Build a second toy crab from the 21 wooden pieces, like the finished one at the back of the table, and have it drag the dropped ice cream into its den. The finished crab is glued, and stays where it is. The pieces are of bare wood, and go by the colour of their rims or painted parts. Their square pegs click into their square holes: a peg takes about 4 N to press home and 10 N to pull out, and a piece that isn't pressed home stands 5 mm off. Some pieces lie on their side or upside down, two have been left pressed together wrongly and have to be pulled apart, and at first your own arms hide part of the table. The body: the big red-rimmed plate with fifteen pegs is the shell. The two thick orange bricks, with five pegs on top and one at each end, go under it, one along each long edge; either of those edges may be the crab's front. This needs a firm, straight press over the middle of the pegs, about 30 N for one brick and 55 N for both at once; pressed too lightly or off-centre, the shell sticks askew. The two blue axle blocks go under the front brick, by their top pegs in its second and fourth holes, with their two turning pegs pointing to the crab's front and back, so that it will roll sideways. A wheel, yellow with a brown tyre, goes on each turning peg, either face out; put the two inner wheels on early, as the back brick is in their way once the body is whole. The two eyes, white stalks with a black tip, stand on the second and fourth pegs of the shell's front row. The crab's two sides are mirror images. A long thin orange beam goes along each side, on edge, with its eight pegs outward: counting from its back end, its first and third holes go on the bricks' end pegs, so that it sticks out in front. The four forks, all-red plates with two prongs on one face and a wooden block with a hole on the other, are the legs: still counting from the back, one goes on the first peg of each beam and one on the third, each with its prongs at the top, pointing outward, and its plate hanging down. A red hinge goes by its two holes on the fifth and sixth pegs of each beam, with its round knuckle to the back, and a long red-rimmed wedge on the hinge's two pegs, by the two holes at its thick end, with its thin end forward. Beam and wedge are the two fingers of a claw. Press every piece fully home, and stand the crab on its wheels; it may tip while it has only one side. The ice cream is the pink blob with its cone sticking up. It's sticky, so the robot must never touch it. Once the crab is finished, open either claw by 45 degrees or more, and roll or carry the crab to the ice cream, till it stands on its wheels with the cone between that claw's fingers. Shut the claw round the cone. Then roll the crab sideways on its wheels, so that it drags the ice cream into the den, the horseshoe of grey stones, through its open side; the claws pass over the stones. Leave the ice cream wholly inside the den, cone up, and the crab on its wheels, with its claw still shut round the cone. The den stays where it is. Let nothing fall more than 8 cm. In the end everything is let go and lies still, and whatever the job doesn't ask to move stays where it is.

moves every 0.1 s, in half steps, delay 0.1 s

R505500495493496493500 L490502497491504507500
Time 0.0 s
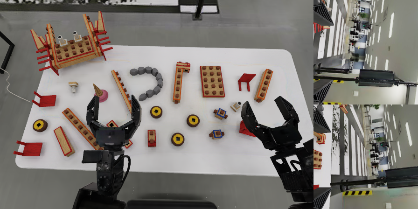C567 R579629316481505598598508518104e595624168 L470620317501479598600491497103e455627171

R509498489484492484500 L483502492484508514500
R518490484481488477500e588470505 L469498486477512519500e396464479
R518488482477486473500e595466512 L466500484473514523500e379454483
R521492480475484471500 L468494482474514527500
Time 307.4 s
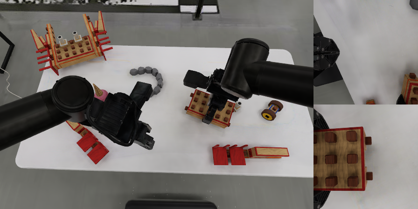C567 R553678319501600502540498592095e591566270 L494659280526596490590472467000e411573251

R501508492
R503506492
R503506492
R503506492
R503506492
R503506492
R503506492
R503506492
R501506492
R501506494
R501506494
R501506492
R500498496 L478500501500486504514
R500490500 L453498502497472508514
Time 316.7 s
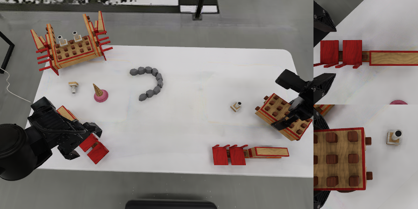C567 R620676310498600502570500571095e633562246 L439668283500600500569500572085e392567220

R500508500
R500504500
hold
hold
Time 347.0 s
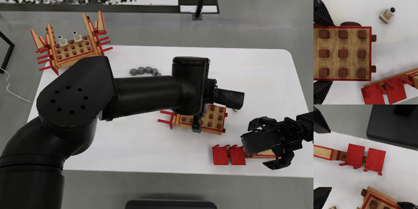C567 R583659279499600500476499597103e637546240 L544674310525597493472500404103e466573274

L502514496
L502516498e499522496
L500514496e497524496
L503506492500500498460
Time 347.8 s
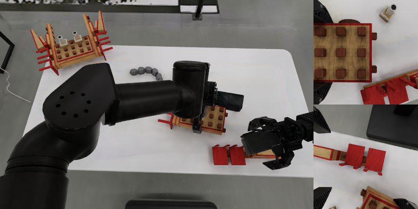C567 R583659279499600500476499597103e637546240 L544677309525597493472501404095e466576273

L500502498500500500460
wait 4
R483508494500508500495 L478480495
R463516489500516500495 L459458493
R466514486498510500500 L466456502
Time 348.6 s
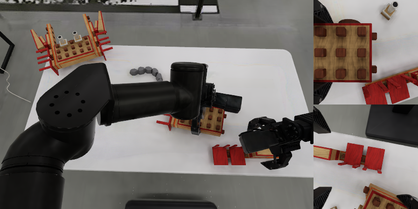C567 R581660279500600501480499598102e636547242 L541676307524597492472499404095e463575273

R462516485498512500489 L465462504
R454520484500520500491 L450468494
R444524481500522502493 L432468499
R459518487500514502500 L455474502
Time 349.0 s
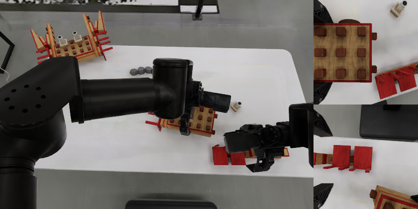C567 R573663276500600501493499600092e631552248 L530671306524597492473499404095e451571273

R475518493500508502500 L458474499
R484520496500506500500 L448472494
R487524494498506500500 L432470497
R491516495 L456474500
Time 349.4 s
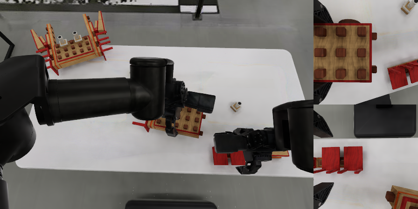C567 R568667275500600501499499600091e627559252 L519667304524597492473499404095e440567271

R496508498 L458474499
L446472495
L438472498
L454474500
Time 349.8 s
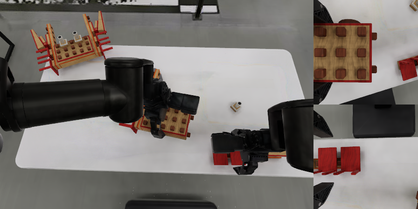C567 R567668275500600501500499600091e626560253 L507664302524597492473499404095e430564267

L468476500
L471480502
L475482503
L481482504
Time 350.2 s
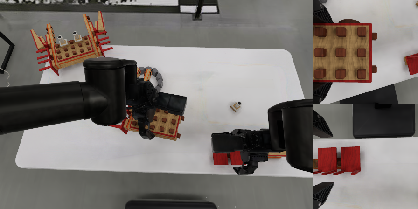C567 R567668275500600501500499600091e626560253 L499662301524597492473499404095e423562263

Re496488503 L485484504
Re496486503 L489484507
L489486507
L489486507
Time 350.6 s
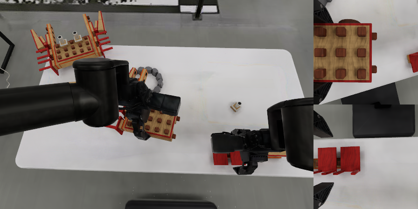C567 R567668275500600501500499600091e626559253 L496661300524597492473499404095e420561261

L489486505
L493486505
L499486508
L501488508
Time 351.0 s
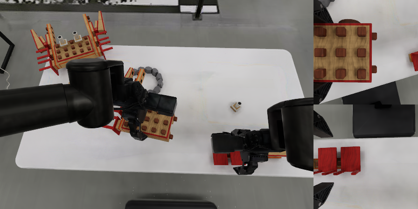C567 R568668275500600501500499600091e626559253 L494660300524597492473499404095e418560260

L503490508
L503490508
L503490508
L503490508
L503492506
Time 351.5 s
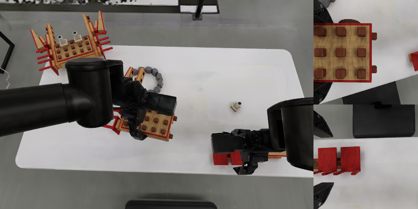C567 R567668275500600501500499600091e626559253 L494660300525597493472500404095e418560259

L501494504
L502496502
L502498502
hold
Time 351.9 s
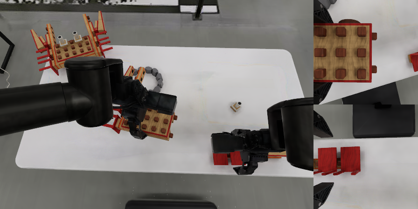C567 R567668275500600501500499600091e626559253 L494659301525597493472500404095e418559259

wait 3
R500524498
R500544498
R503544494
R500536496
R500532500
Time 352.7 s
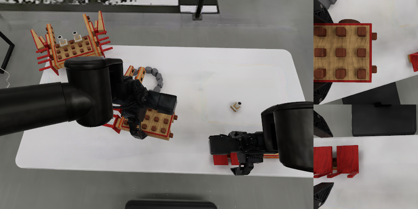C567 R567675275500600501500499600091e625562254 L494659301525597493472500404095e418559259

R500528498
R502524498
R500520498
R502516498
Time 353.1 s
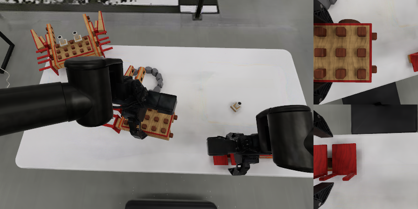C567 R567680275500600501500499600091e624565255 L494659301525597493472500404095e418559259

R500514500
R500516500
R500516500
R502510498500500500460
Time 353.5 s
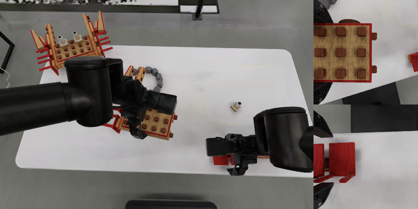C567 R567683275500600501500499600091e623567255 L494659301525597493472500404095e418559259

R500504500500500500460
R500502500500500500460
R500500500500500500460
R500500500500500500460
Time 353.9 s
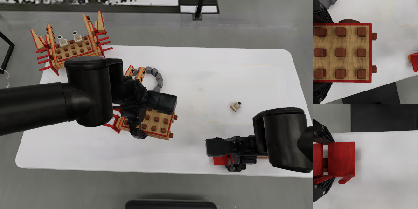C567 R567684275500600501500499600066e623567255 L494659301525597493472500404095e418559259

R500500500500500500460
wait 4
R502476500502494502490
R504452500505488507490
R511442507511478511490
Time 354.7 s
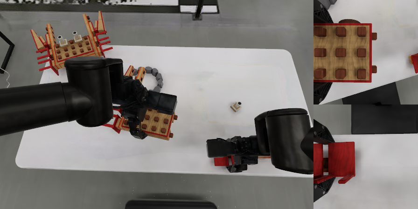C567 R567681274498600501498499600066e625565253 L494659301525597493472500404095e418559259

R515444508512470516490
R520446504512466516490
R520448504512468516490
R520448502512468518490
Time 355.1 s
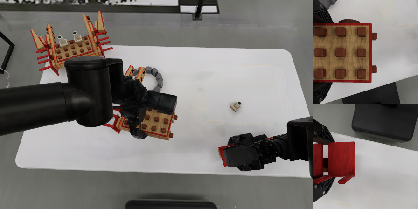C567 R569670276486599507476489596066e635555243 L494659301525597493472500404095e418559260

R520450504512468518490
R519452506512470516490 L529498494497500494490
R517454508512474514490 L560496487496500485490
R513466508509482509490e526520437 L556496485496500485490
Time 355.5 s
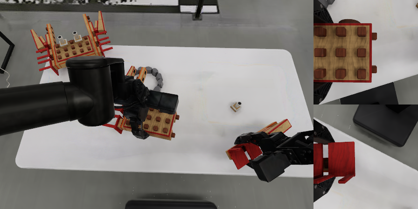C567 R572660276472595510456478587066e645552226 L498659300528596492473500404095e419560260

R511472509509486509490e519522446 L552496484496500485490
R507468509511484509490 L562496486494500483490
R511466509513482510490 L575494481494502481490
R507476507509488507490 L550498488496500487490
